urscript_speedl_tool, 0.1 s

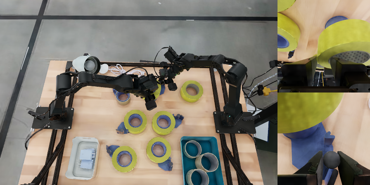R 129 997 525, -55 82 -16, -27 0 96, 19. L 76 926 411, 55 82 16, -29 0 96, 26. Camera 1040, 0 91 42, 100 0 0

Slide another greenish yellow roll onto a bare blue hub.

speedl(in_tool([0.000, 0.000, 0.000, 0.00, 0.00, 0.00]), a=5) # right
rq_move(255) # right
speedl(in_tool([-0.002, -0.006, 0.026, 0.04, 0.01, 0.06]), a=5) # left
rq_move(255) # left
